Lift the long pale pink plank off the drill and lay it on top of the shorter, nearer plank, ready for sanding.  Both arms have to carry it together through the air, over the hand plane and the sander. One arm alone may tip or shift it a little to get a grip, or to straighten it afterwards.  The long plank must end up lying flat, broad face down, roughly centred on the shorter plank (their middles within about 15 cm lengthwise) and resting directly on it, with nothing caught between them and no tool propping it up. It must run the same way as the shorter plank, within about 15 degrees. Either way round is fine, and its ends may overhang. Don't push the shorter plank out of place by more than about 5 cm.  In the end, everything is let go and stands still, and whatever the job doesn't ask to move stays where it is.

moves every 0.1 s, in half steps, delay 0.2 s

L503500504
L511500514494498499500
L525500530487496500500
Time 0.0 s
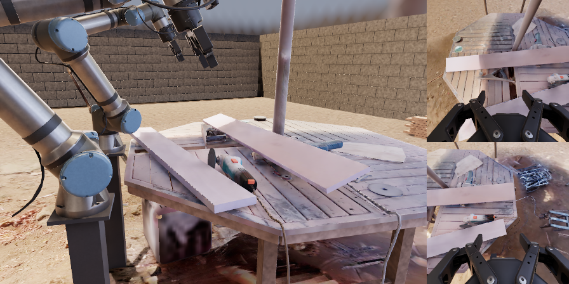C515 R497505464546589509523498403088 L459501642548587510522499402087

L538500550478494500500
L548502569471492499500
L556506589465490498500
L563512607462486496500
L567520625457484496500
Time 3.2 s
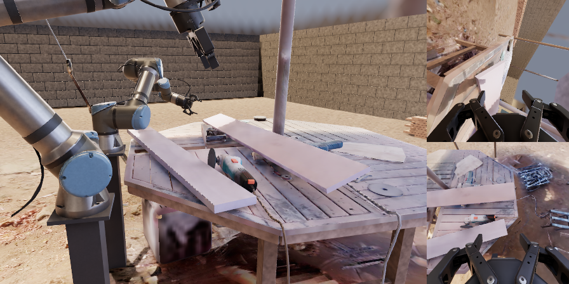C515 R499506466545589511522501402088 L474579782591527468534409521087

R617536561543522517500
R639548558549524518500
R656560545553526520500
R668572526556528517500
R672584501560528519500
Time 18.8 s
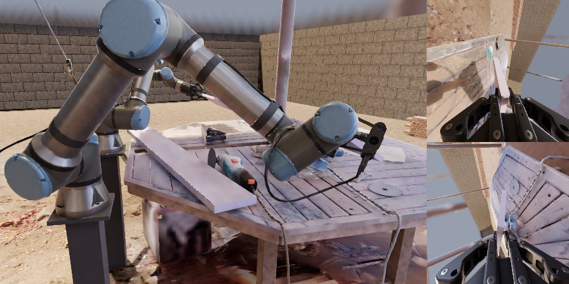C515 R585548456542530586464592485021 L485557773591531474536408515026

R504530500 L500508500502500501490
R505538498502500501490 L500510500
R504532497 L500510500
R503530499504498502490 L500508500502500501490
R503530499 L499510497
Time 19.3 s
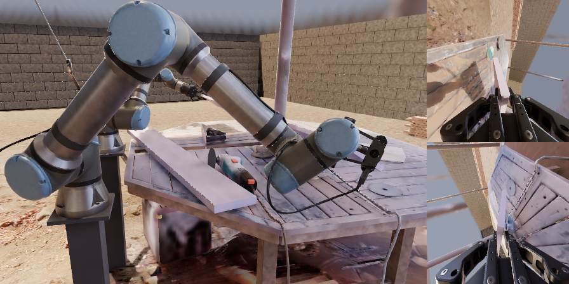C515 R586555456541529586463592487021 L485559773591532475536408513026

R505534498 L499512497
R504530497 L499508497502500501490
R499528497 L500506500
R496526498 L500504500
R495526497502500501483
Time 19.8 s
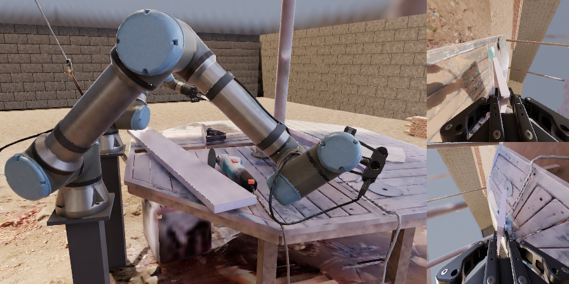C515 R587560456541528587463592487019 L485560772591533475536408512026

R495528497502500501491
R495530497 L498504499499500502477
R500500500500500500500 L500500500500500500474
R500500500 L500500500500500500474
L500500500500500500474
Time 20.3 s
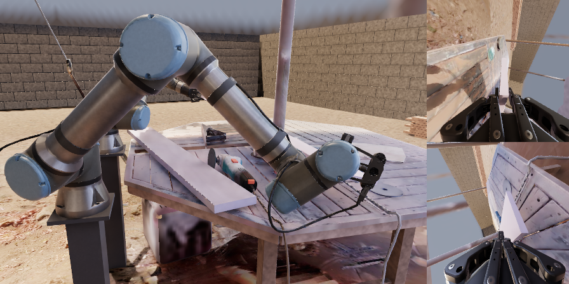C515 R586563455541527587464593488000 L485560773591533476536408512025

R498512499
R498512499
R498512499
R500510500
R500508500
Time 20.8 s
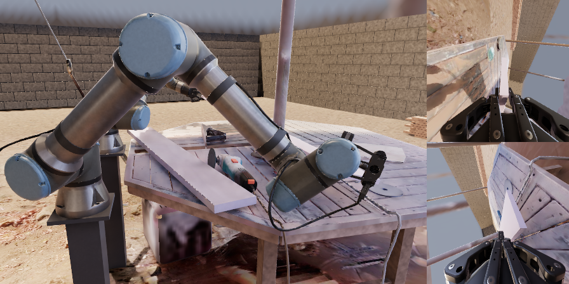C515 R586562456541527587465593488000 L485560773591532476536407512025

R500504500
hold
hold
R495504488502500501514
R491504478502500501507
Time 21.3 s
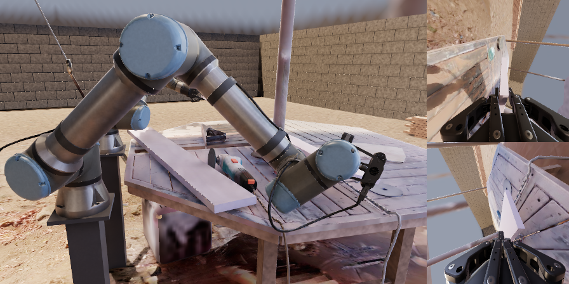C515 R586563455541527587464593488000 L485560773591533476536408512025

R487504471502500501506
R487508473502500501515
R487510473502500501521
R487514473502500501521
R490514479502500501508
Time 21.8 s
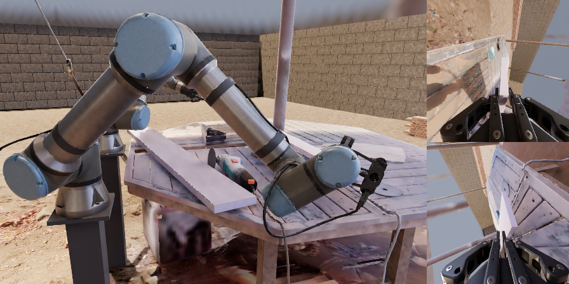C515 R584564451540526588464593489014 L485560773591533476536408512025

R492518485502500501522
R493526487502500501523
R493530487501500503522
R500530496504500502514
R507528504504502502505
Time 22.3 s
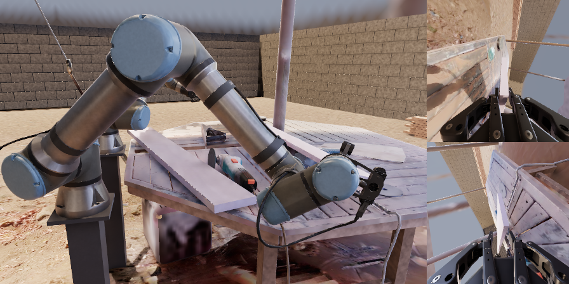C515 R582568446540525588463592490047 L485560773591533476536408512025

R515522514504502502505
R519514521
R521512524
R514508516
R513508520
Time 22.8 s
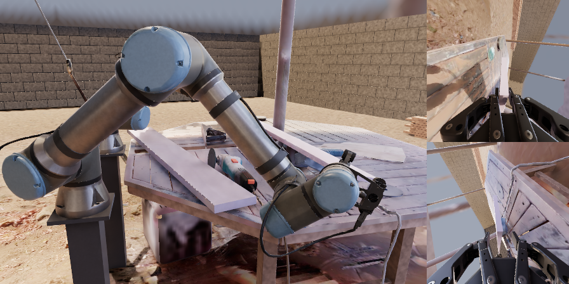C515 R584573448541524588462592492056 L485560773591533476536408512025

R513506522
R519508530
R517508529
R515508528500500500486
R514508530500500500486
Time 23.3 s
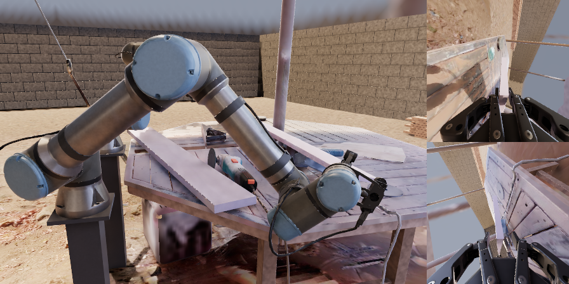C515 R588575453541524588462592492056 L485560773591533476536408512025

R514508530500500500486
R512506526
R506504514500500500460
R504502504500500500460
R502500501500500500460
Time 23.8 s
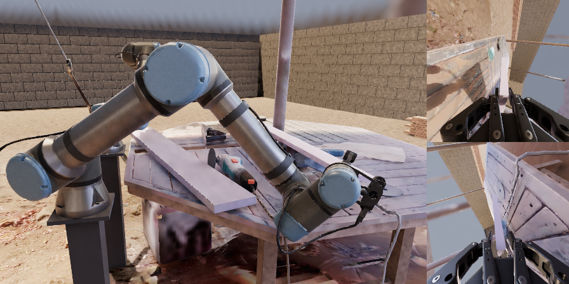C515 R590576459541524588462592492042 L485560773591533476536408512025

R502502501500500500474
R500502500500500500474
R500502500500500500474
hold
hold
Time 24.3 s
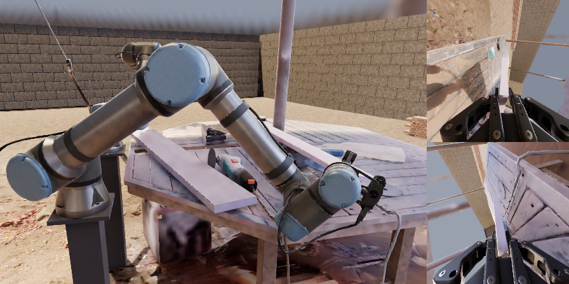C515 R591576459541524588462592492026 L485560773591533476536408512026

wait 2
R504498502
R505492503
R506482501497498501490 L500498500
R505474503 L500496500
R505464503 L500494500
R504464502498500499476 L497492501498500499476
R504464502497500496477 L497490501498500499477
R499462502497500496478 L497486501501500498477
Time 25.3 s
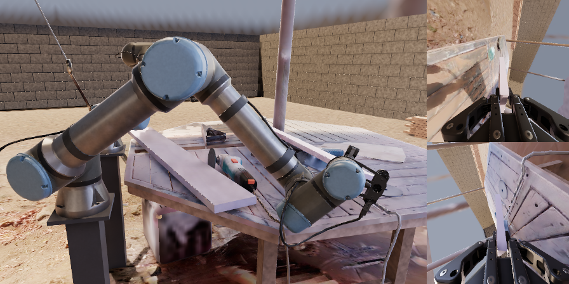C515 R592572459540525588461592491023 L485560772591533475536408512023

R497458501497500496478 L499486502
R495456502499500497478 L498484504501500498490
R497460501 L499482502
R499472502 L499486502
R499472502 L499490502
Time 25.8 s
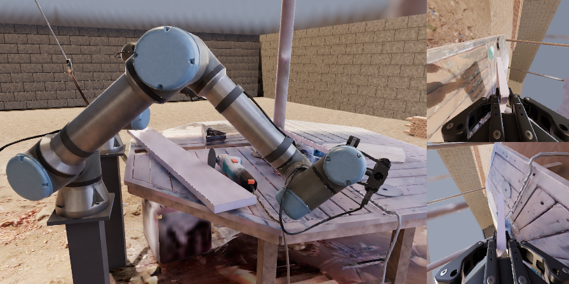C515 R592566459541527587462592489022 L484558772591532475536408513023

R497472501 L499488502
R497466501499498497490 L499486502498500499490
R497470501 L499484502
R496470503 L499486502
R497474501 L499492502
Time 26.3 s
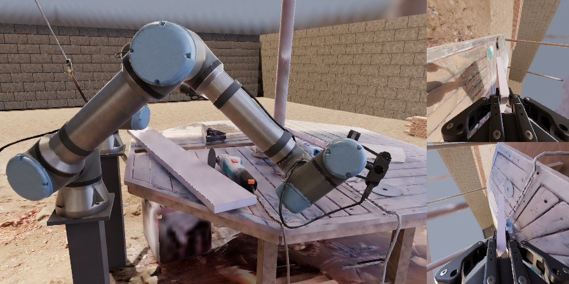C515 R591562459540527587462592489023 L484557772591532474536408514023

R497474501 L499490502
R497476501499500497490 L499490502
R497476501 L499488502
R497478501 L499488502
R499478502 L499488502
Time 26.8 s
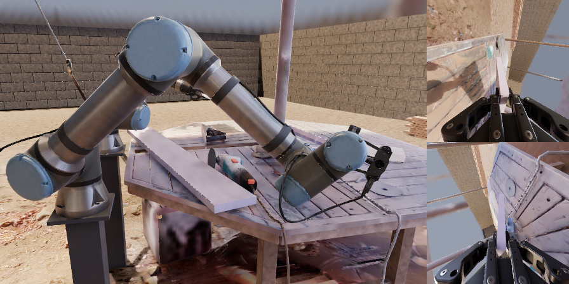C515 R591559459540527587462592489023 L484556772591532474536408515023

R497478501 L499490502
R497480501 L499490502501500498490
R497480501 L499490502
R499482502 L499494502
R499484502
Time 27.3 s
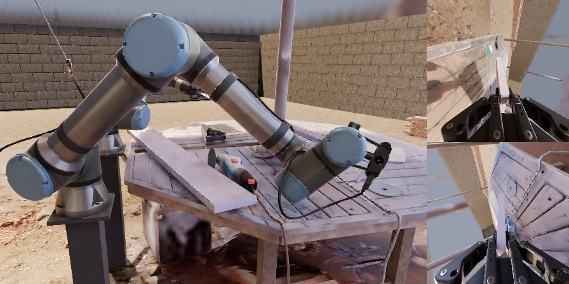C515 R591557459540527587462592489023 L484555772591531474536408514023

R499484502 L501496503
R499482502 L501496503
R497480501499500497490 L499496502
R497482501
R497482501 L499498502
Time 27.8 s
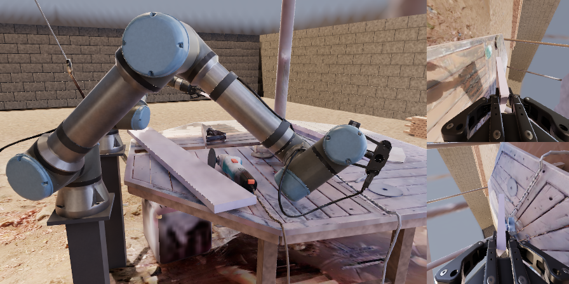C515 R591557459540527587462592488023 L484554772591531474536408514023

R500482500 L500496500
R500482500 L500496500
R499482502 L500496500
R499482502
R499482502
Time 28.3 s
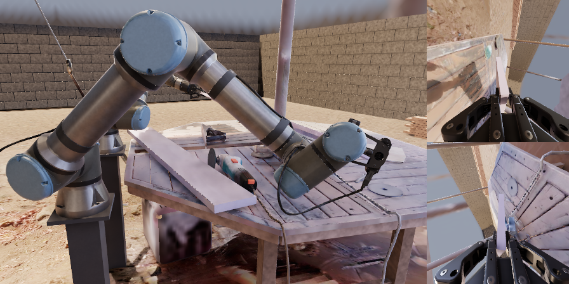C515 R590555459541528587462592488023 L483554772591531474536408514023

R500486500
R500488500
R500490500
R500492500
R500492500
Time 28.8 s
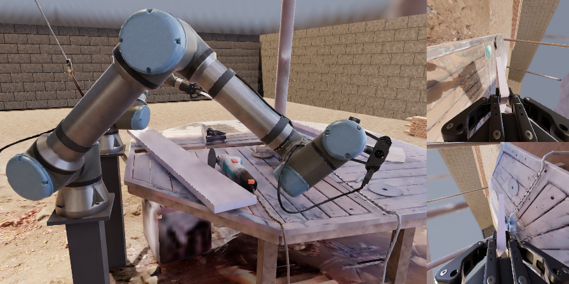C515 R590554459541528587463592488023 L483554772592531474535408514023

R500492500
R500492500
R488492496 L490500497
R477494493 L479500494
R468496488 L470500489
R471498490 L474500489
R472500488 L474500489
R471502490 L471500490
R468502488 L468502488
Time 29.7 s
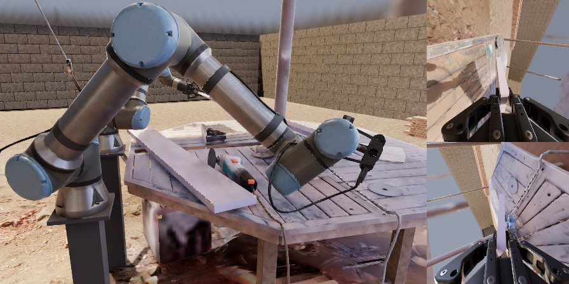C515 R585553458541527587464592488023 L479553771592531474535407514023

R468500488 L468502488
R469500487 L470502487
R474500489 L474500489
R473500491 L474500489
R471502490 L471502490
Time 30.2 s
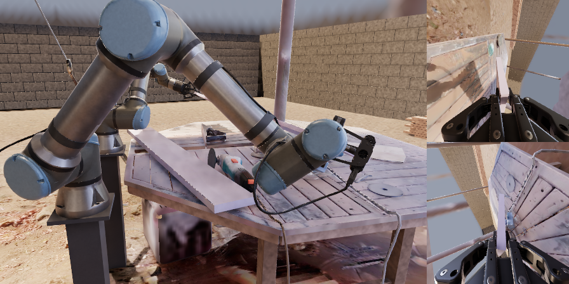C515 R579553455541527587464592488023 L472553768592531474535407514023

R468502488 L470502489
R468502488 L470502489
R468500488 L470502489
R470502489 L471502490
R470502487 L472502488
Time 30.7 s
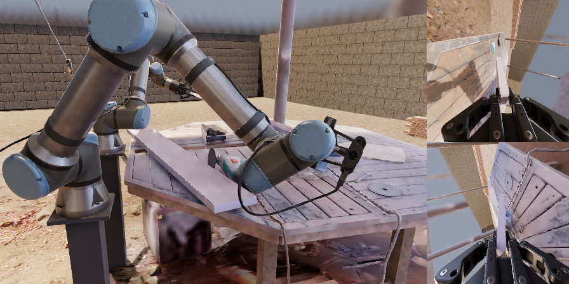C515 R572553453541527587464592488023 L466554766592531474535407514023

R470502489 L470502487
R468502488 L468502488
R468502488 L468502488
R468502488 L470502487
R470502487 L472502488
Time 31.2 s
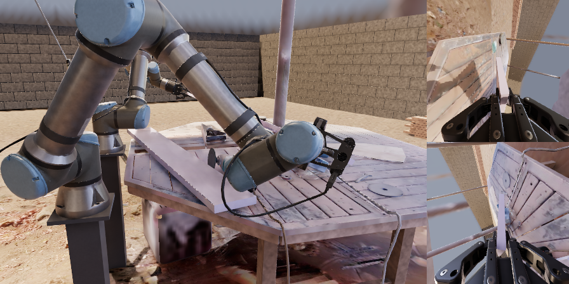C515 R566553450541527587464592488023 L459554764592531474535407514023

R470502489 L471502490
R470502489 L471502490
R468502488 L468504488
R468502488 L469502487
R468504488 L469502487
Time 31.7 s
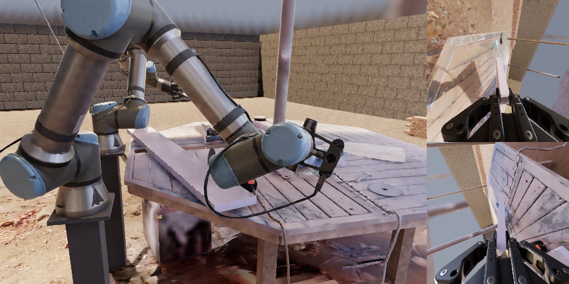C515 R559553448541527587464592488023 L453554761592531474535407514023

R470504489 L472502488
R470504489 L472504488
R470502489 L471504490498500499490
R468502488 L470502489
R468502488 L468502488
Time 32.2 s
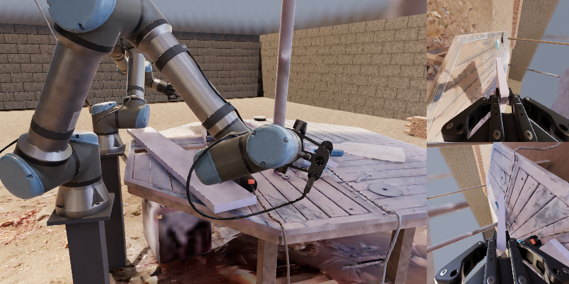C515 R552554445541527587464592488023 L447554759592531474535407514023

R467504486 L469502487
R470504487 L470504487
R470502487 L472504488
R470502489 L470504489
R468502488 L470502489
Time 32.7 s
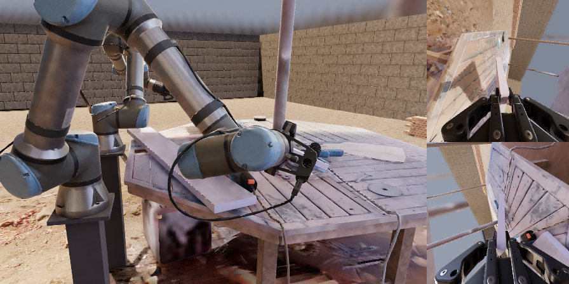C515 R545554443541527587464592488023 L440555756592530474535407514023

R468504488 L468502488
R468504488 L470502489
R470504489 L470504489
R470502489 L471502490
R470502487 L470502487
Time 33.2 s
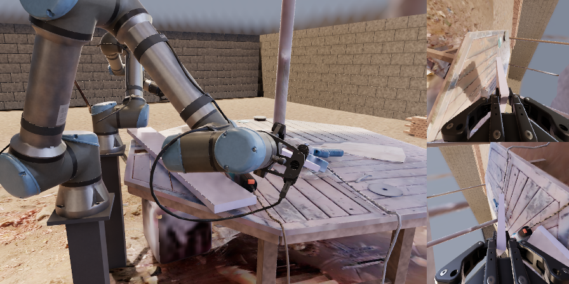C515 R539554440541527587464592488023 L433555754592530474535407514023

R468502488 L470502487
R468504488 L468504488
R468504488 L468504488
R470502489 L472502488
R470502487 L472502488
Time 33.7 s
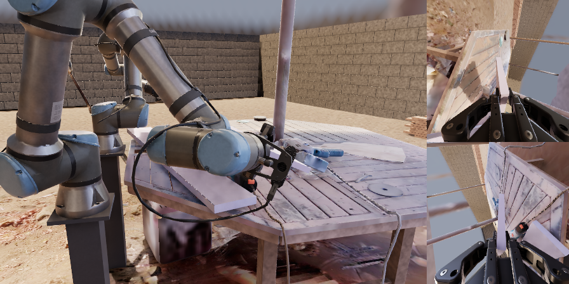C515 R532555438541527587464592488023 L427556751592530474535407514023

R470502489 L471502490
R468504488 L468502488
R468502488 L468502488
R466504487 L469502487
R470504487 L472502488
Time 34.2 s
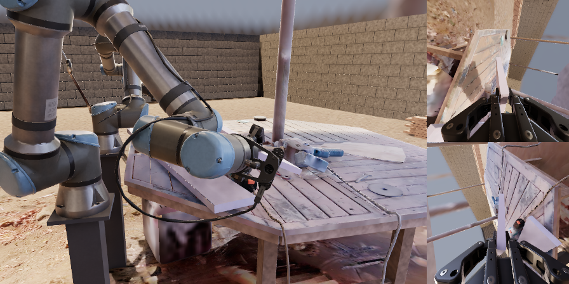C515 R525555435541527587464592488023 L420556749592530474535407514023

R470504489 L472502488
R470502489 L470502489
R468502488 L468502488
R469504487 L469502487
R469504487 L469502487
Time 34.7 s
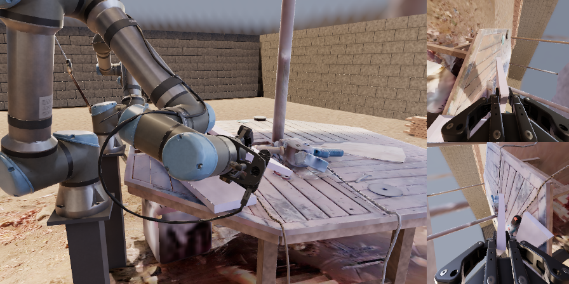C515 R518555433541527587464592488023 L414556747592530474535407514023

R472504488 L474502489
R471502490 L473502491
R471504490 L473502491
R468504488 L468502488
R470504487499502502490 L472502488
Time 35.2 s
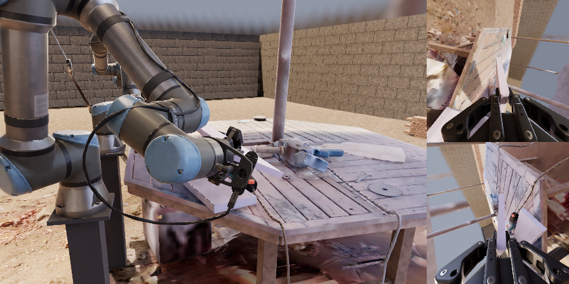C515 R512555430541527587464592488023 L408556744592530474535407514023

R470506487 L472506488
R471510490 L471508490
R470512489 L470510489
R475510492 L475510492
R478514491 L479516492
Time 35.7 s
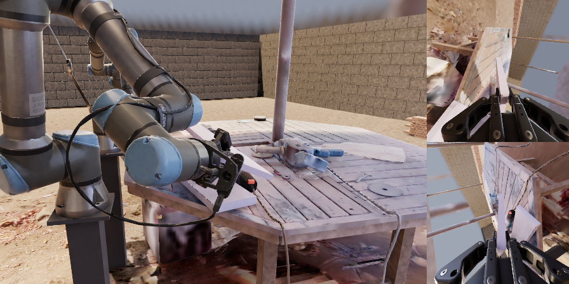C515 R506556428541528587463592488023 L401557742592531474535407514023

R479520492 L481520493498502499490
R476528490 L478526491
R481524493 L481522493
R487526496 L485524495
R490530497 L490528497
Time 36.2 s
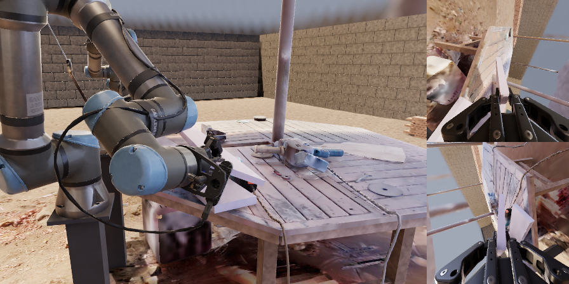C515 R500559426541528587463592488023 L397560740592530474535407514023

R490536497 L490534497
R492530498 L493528496
R495530497 L493528496
R496532498 L495530497
R496538498 L496534498
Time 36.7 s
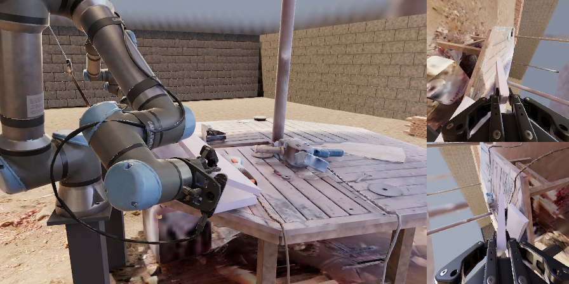C515 R499565425541528587463592488023 L395566739592530474535407514023

R496530500 L498528499
R496532500 L498528499
R496530500 L498530499
R498534499 L497532496
R498530499 L497528496
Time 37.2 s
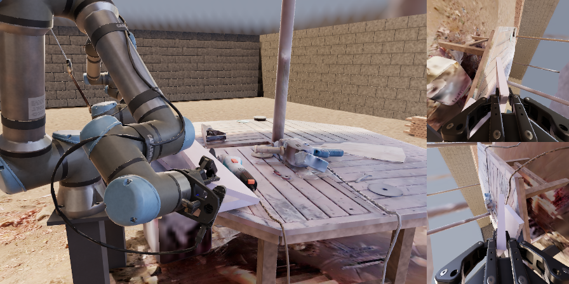C515 R498571425541528587463592488023 L394572739592530474535407514023

R498522499 L498518499
R497520501 L498518499
R497520501 L498518499
R497524501 L498522499
R497520501 L499520497
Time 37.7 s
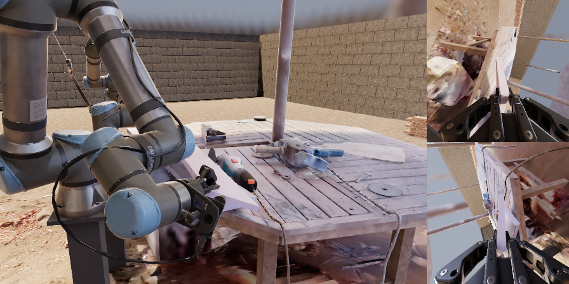C515 R498576425541528587463592488023 L394576739592530474535407514023

R498520499 L499518497
R498518499 L499516497
R496518500 L499514497
R497514501 L498512499
R497512501 L498512499
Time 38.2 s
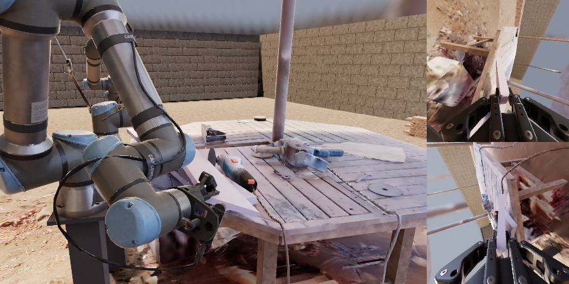C515 R498580425541528587463592488023 L394579739592530474535407514023

R497512501 L499512497
R497512501 L499512497
R497512501 L499510497
R497512501 L498510499
R497512501 L498510499
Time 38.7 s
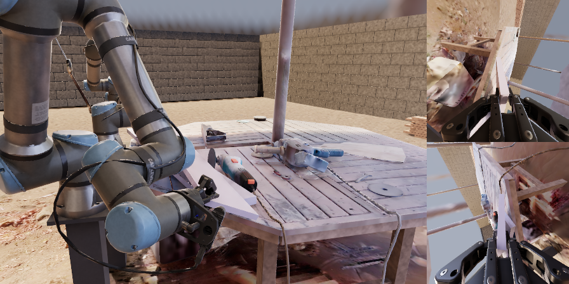C515 R498582425541528587464592488023 L394581739592530474535407514023

R497512501 L499510497
R497510501 L499508497
R497510501 L499508497
R497510501 L499508497
R497512501 L499510497
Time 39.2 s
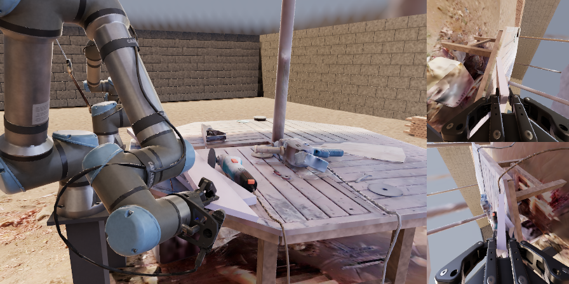C515 R498583425541528587464592488022 L394583739592530474535407514023

R497512501 L499510497
R496512500 L498510499
R495512502 L498510499
R495512502 L498510499
R496512503 L498506499
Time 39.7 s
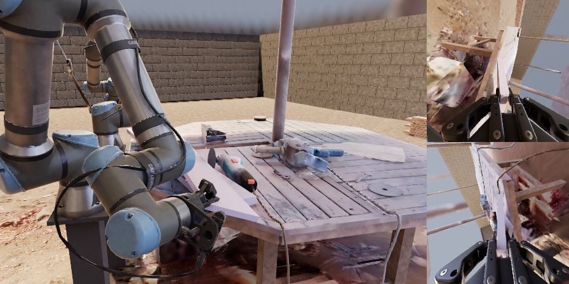C515 R498584425542528587464592488022 L393584739592530474535407514022

R496510503 L499504497
R496508503 L499504497
R496506503 L499504497
R496506503
R496506503
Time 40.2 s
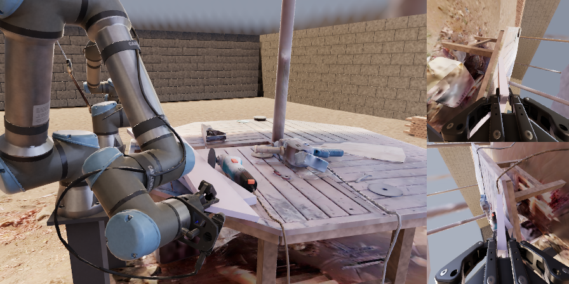C515 R498585425542528587464592488022 L393585739592530474535407514022

R496506503
R496506503
R496506503
R496506503
R496506503
R496506503
R495510502501500498490 L500500500501500498514
R493514501
R491518500504500493490 L498504499502500492509
R490520502505498489490 L498506499504500487500
R488522501507498486490 L496510498506500483500
R489524499506498483490 L496508498506500483506
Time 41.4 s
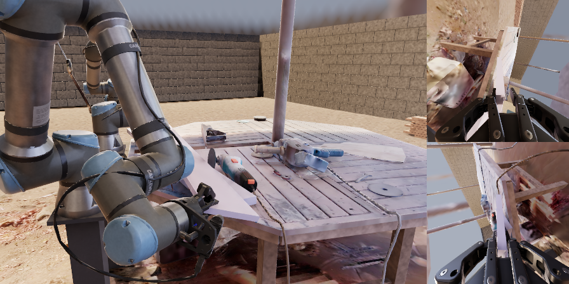C515 R497586425543525587467594489023 L393585739592528474532406514034

R489526499506500483490 L496512498504500488512
R491526500507500481490 L496516498502500492511
R493524501506500487514 L497518501501500498511
R495520502504500493510 L496520500501500498506
R495520502500500500519 L497518501500500500511
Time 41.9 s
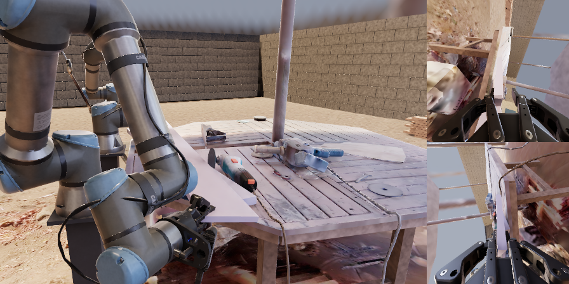C515 R496590424546515588481598493023 L392588738595519475523403510044

R496518503500500500514 L499520502500500500506
R496522503501498503516 L501520503500500500511
R498522504502498501509 L502522501500500500506
R496522498501498503512 L498522504500500500510
R495520493 L496524504
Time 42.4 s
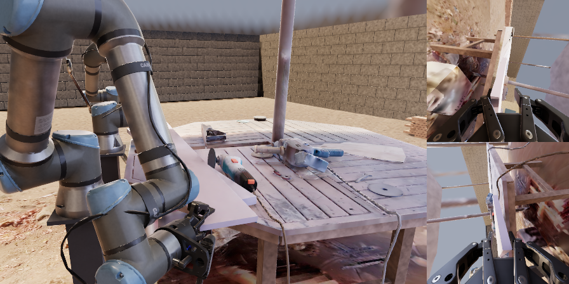C515 R496594424546513588483598494046 L392592738595519475522403511059

R488512483499500502506 L483518507500500500506
R485506477 L473508509
R482502473 L466502510
R484502474 L471502508
R484502474 L471502508
